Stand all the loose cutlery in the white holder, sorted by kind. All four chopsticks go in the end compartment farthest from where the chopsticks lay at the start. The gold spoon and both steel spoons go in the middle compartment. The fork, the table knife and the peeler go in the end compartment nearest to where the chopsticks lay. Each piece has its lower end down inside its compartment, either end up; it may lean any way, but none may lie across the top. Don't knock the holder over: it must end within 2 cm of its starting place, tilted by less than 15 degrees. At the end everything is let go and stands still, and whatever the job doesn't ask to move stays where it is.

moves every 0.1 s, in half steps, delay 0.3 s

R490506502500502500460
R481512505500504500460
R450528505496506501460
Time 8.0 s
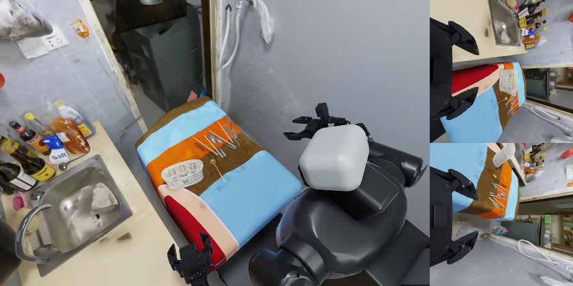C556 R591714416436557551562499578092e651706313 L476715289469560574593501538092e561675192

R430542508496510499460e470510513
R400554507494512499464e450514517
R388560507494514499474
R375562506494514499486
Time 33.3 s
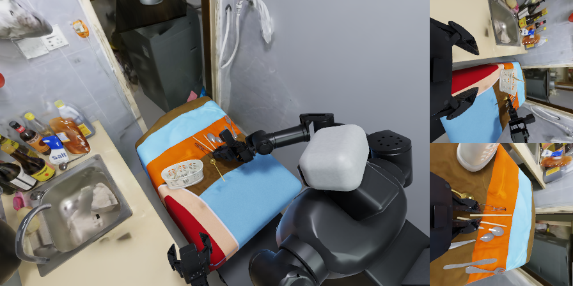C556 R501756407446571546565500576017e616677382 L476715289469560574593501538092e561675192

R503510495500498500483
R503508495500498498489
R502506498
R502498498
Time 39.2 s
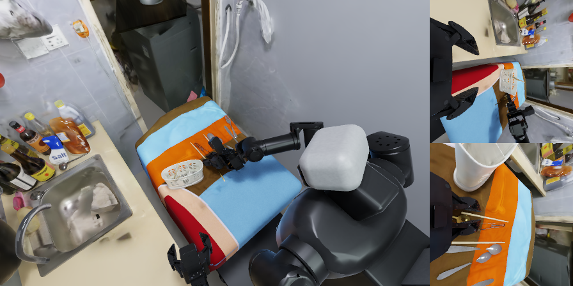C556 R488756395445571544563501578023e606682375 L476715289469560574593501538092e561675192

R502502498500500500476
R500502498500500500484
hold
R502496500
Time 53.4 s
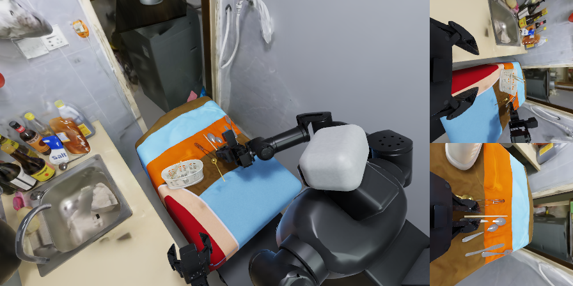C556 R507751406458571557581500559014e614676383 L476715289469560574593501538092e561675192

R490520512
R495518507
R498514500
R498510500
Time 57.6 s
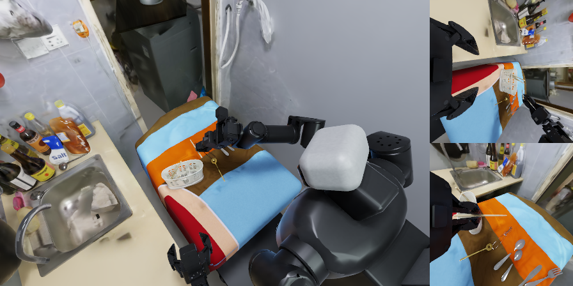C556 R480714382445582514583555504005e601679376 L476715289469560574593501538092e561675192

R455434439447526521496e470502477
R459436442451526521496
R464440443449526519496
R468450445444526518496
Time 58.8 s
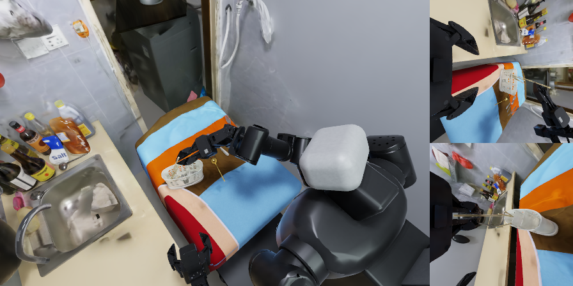C556 R464692353418554482538529412005e590687360 L476715289469560574593501538092e561675192

R493584505499504496496
R492580501
R496564503497502496496
R498548502
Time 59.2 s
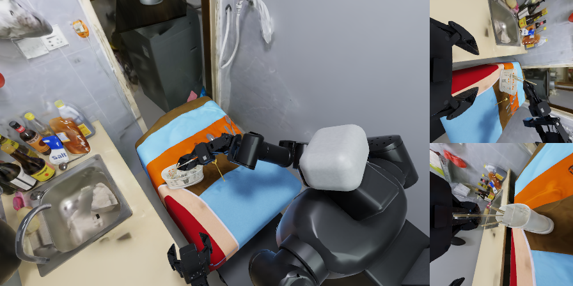C556 R461706355418554483537528411005e593692356 L476715289469560574593501538092e561675192

R498522498
R497506496
hold
hold
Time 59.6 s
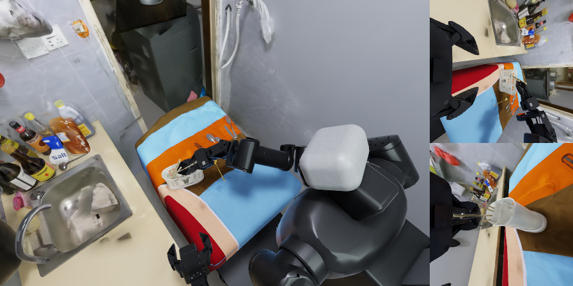C556 R461717356418555483536526410005e595694354 L476715289469560574593501538092e561675192

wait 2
R498498498500500500514
R500498500500500500509
R506486501502500500506
R515476504
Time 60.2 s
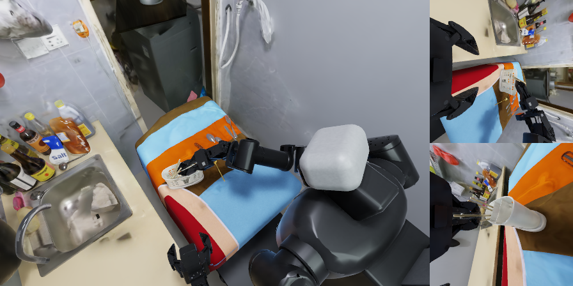C556 R460718355418555483536526410005e595694354 L476715289469560574593501538092e561675192

R537456514514492500500
R559446526524484498500
R571468545542476495500e554482566
R574498552556468492500e565476570
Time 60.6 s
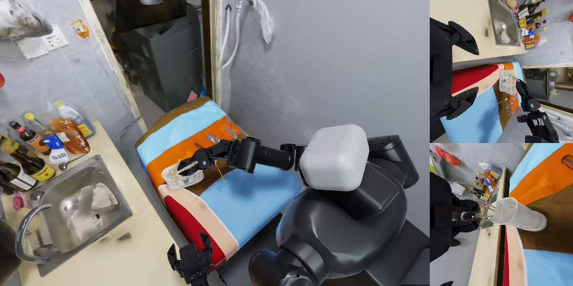C556 R461716355418555483536526411012e595694354 L476715289469560574593501538092e561675192

R576530552559466490500
R574538554559468488500
R572546554558468486524
R570548555558468486524
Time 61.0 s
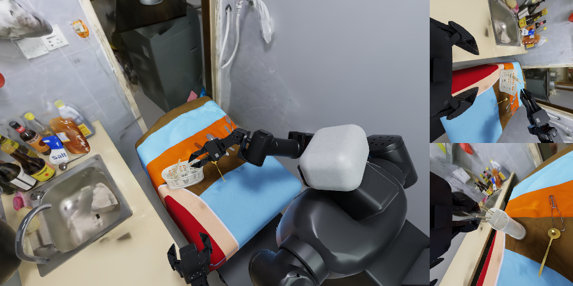C556 R476710363424563487554550432012e606689368 L476715289469560574593501538092e561675192

R573554556558468484519
R572556554558468482508
R573558556558468482495e550474522
R571558557558468482493e549480516
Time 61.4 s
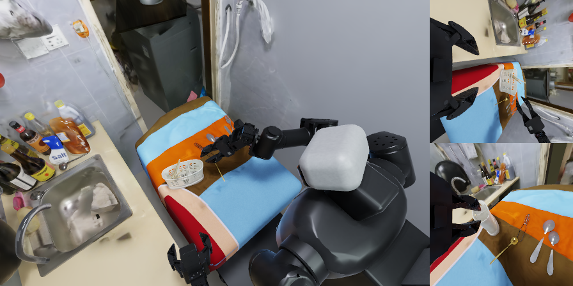C556 R490719374432573499570565471031e620681380 L476715289469560574593501538092e561675192

R573560556555470480494
R573562556555470478500
R571556559555468478500
R571556559555466478500
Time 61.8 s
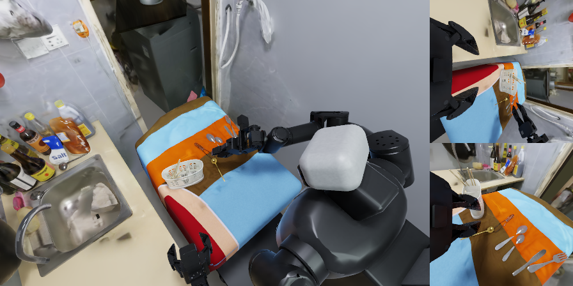C556 R504730385439578516579559516031e630675385 L476715289469560574593501538092e561675192

R571556561553468479500
R571556559553470477500e534496498
R561548548543476480500e528502495
R549540538534480484500
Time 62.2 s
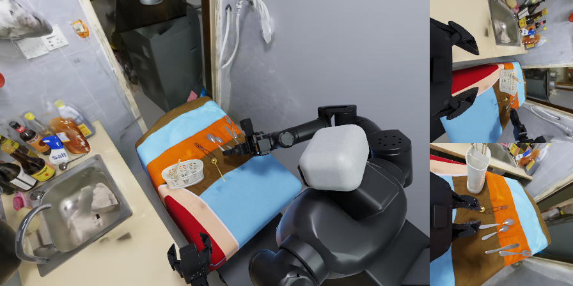C556 R517741397444576533577533554029e637670387 L476715289469560574593501538092e561675192

R535528524522486488500
R523518516515492491500
R510506508508496497500
R505502505
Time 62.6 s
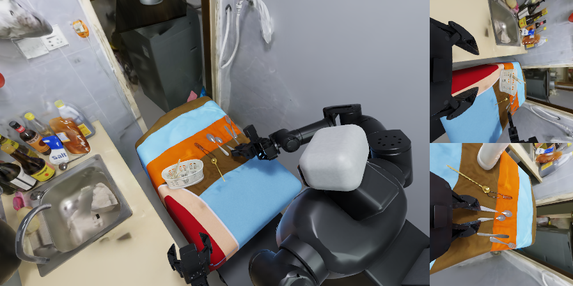C556 R528750405447571546569505572029e642669387 L476715289469560574593501538092e561675192

R503500504
hold
hold
hold
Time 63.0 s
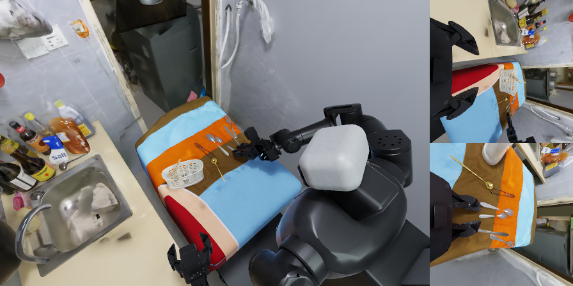C556 R530751407447571547567500574029e642669387 L476715289469560574593501538092e561675192

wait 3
R492510510
R481518520
R477522518
R480522514
R487520508
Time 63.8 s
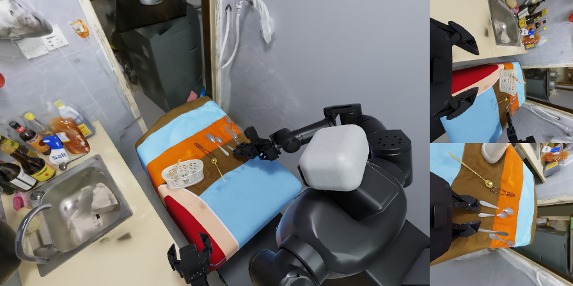C556 R529752409448571548567500574029e642669387 L476715289469560574593501538092e561675192

R491516506
R494512501
R494510499
R497508496
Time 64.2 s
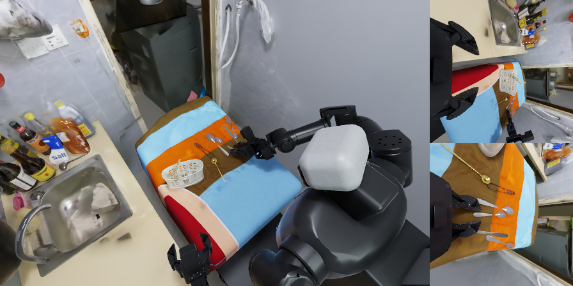C556 R526756412448570548567499574029e638671387 L476715289469560574593501538092e561675192

R499506496
R501506494498498498471
R503506493498498498471
R505506495498500498479
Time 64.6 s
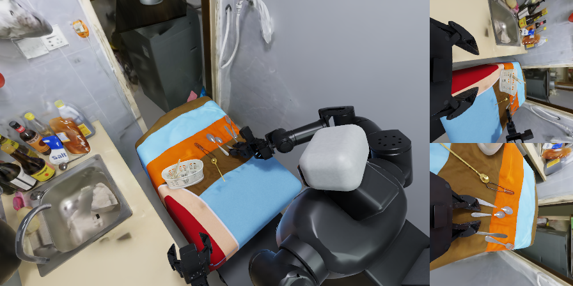C556 R525757413447570548567500574029e637671387 L476715289469560574593501538092e561675192

R503508495498500498488
R503498495498500498488
R503488495498500498488
R504468497
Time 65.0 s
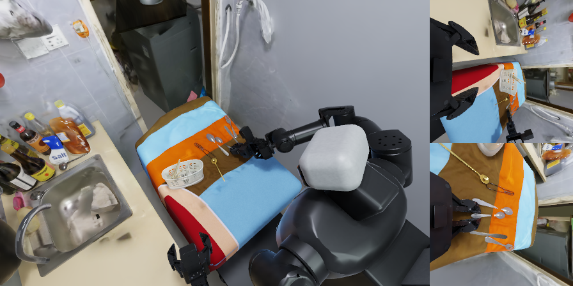C556 R525757412447570547566500575013e637671387 L476715289469560574593501538092e561675192

R500450500
R495436505e517486505
R494436503e515488504
R494460503
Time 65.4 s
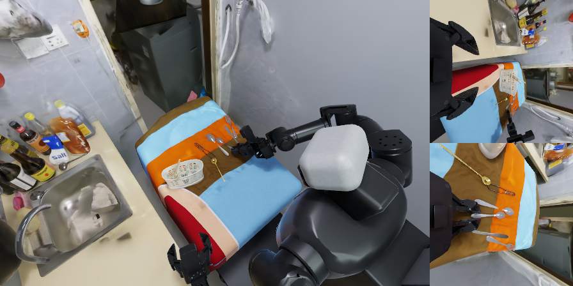C556 R526754411448572546566500575013e638670387 L476715289469560574593501538092e561675192

R498486500
hold
hold
R493492493496504503490
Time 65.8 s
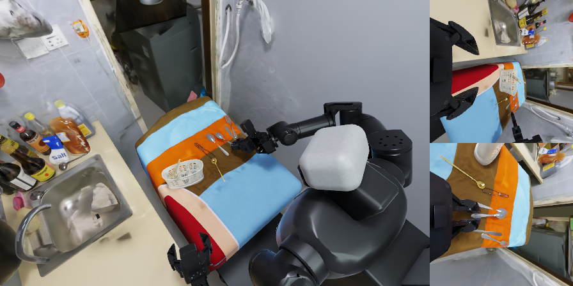C556 R525745412447571546566500575013e640667388 L476715289469560574593501538092e561675192

R485484486490508504490
R468464469477518508490
R454448455468524512490
R439430442458530515490
R436424436452534516490
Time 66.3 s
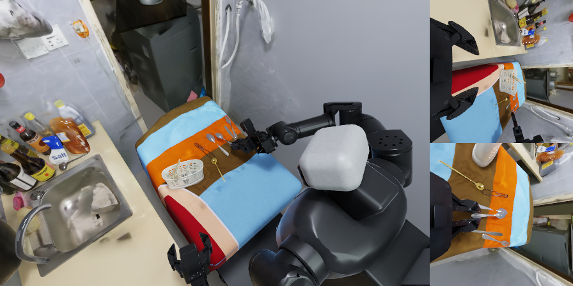C556 R525743410449573545570505571013e639668388 L476715289469560574593501538092e561675192

R432420437452534516490
R436424438452534514490e446536481
R437424440450536515490e443538475
R437426440448536515490
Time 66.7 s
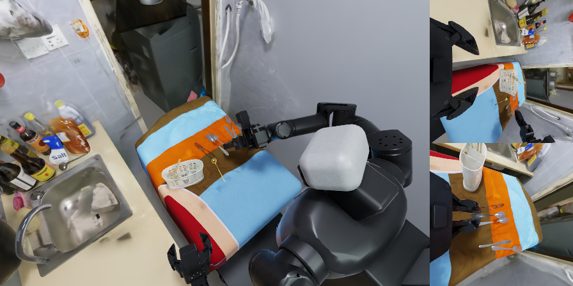C556 R514731399451581533582530548013e632670388 L476715289469560574593501538092e561675192

R440426446449536513490
R442426445449534513490
R442430445448534515490
R444432449447534513490
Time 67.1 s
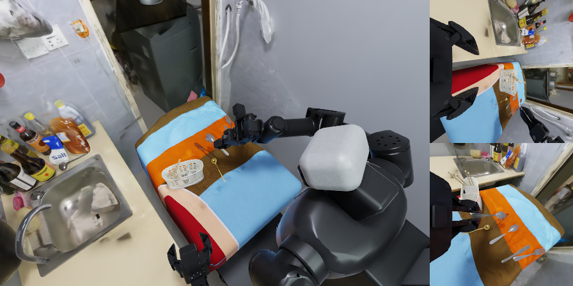C556 R502716387450585516586549511013e620676384 L476715289469560574593501538092e561675192

R449438450447534511490e440496482
R447438452449536511490e441488486
R448440460451536511490
R447444454449534511490
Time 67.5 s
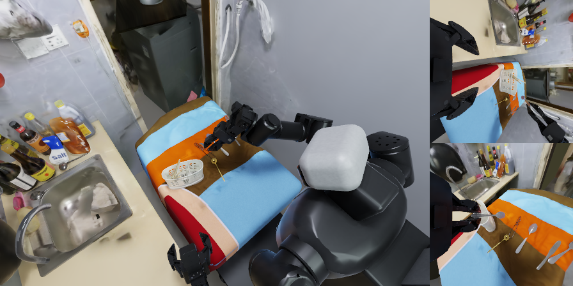C556 R491703377444583498579553470013e607679378 L476715289469560574593501538092e561675192

R451454462449534509490
R453464462449534509490e449500466
R456482467449536509490e459504464
R459496475450536507490
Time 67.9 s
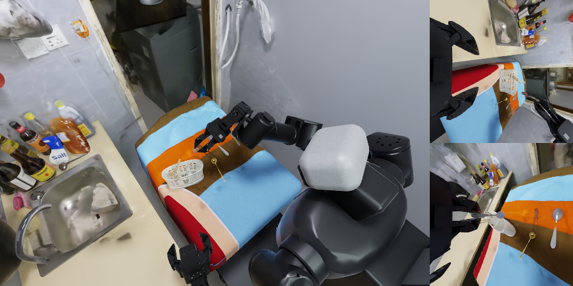C556 R482692369436576485563540434013e596679373 L476715289469560574593501538092e561675192

R466532480462528503490
R476560488474518501490
R489578498487510498490
R494580501496504499490
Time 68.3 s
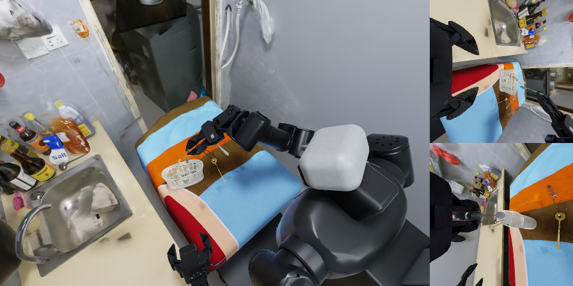C556 R473689363428565478542517411013e588681365 L476715289469560574593501538092e561675192

R498584498
R498586498
R498584500
R498584502497502496490
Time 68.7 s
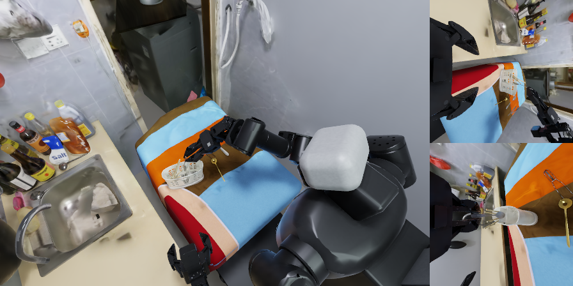C556 R470703363426563477537510408013e590686361 L476715289469560574593501538092e561675192

R500562502
R502542500
R500518498
R500508498
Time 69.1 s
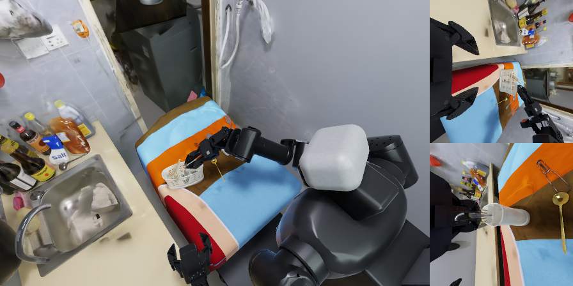C556 R469719363427564477536509407013e593691357 L476715289469560574593501538092e561675192

hold
hold
hold
R500498498498500500514
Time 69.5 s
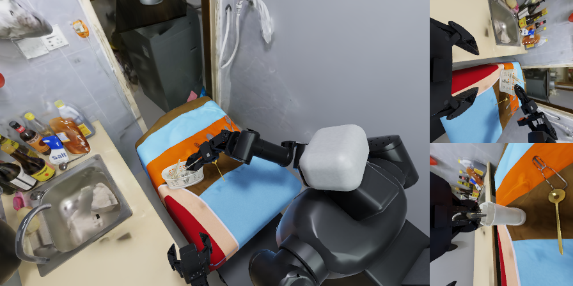C556 R469723363427564477536508407013e594692356 L476715289469560574593501538092e561675192

R500498498500500500513
R504486501500500500511
R511476504500500500505
R532456509512494498500
R549440516522488498500
R559460512540476497500
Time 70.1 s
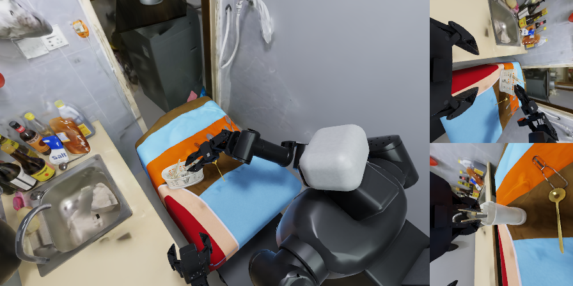C556 R469722363427564477536508407023e594692356 L476715289469560574593501538092e561675192

R566494507554470493500
R567526499557468488500
R562534493556466486500
R558544494558466484500
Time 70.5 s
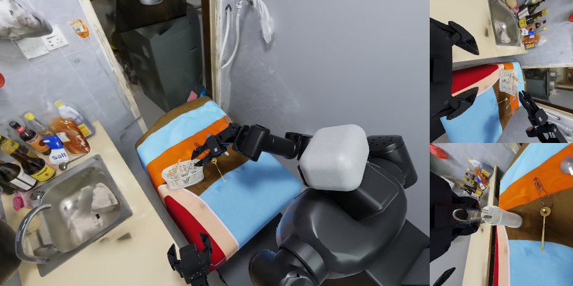C556 R479713366430570483546525415024e600689365 L476715289469560574593501538092e561675192

R554550495558468484500
R551556491556468482500e517476527
R549560491555466480500e508480521
R543560492555468478496
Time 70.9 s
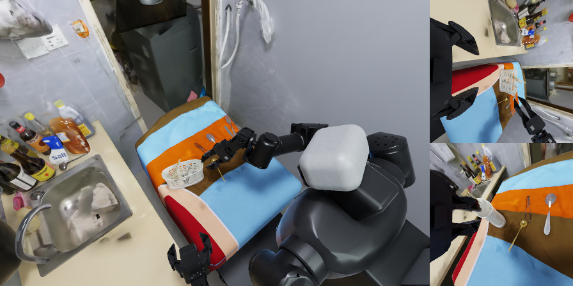C556 R491720366439579499566549443024e609683375 L476715289469560574593501538092e561675192

R542560495555470476500
R539558493554470474500
R539556491554468472500
R537552492553470468500
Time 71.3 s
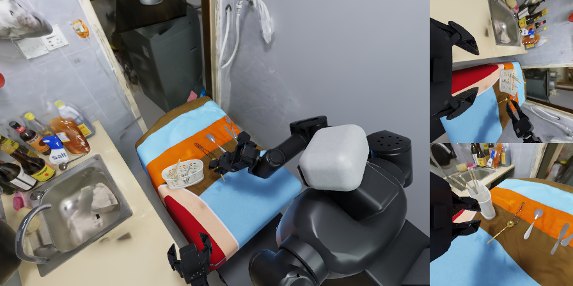C556 R500731365448583519581555480023e609678379 L476715289469560574593501538092e561675192

R535550494553472466500
R532544495549474467500
R532544496547476467500
R526534498540480473500
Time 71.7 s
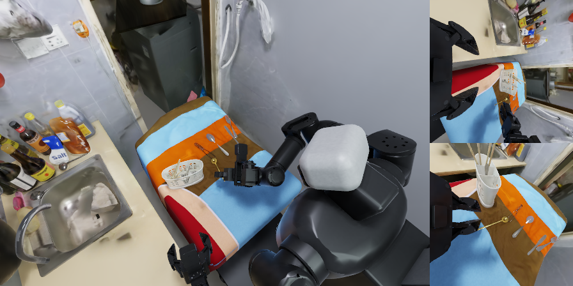C556 R507742363459582541591538517021e600674380 L476715289469560574593501538092e561675192

R522528496534482476500e422454471
R513516502524488484500
R505504505517490491500
R506500509508498497500
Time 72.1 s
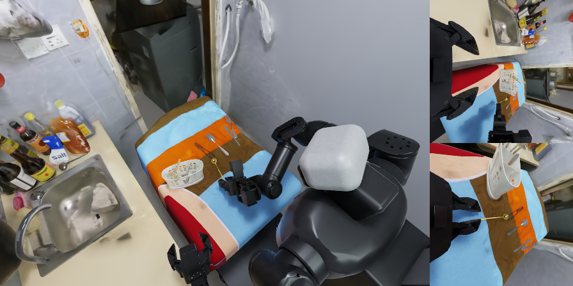C556 R513750361468575558592510538021e589670375 L476715289469560574593501538092e561675192

R503500504
hold
hold
hold
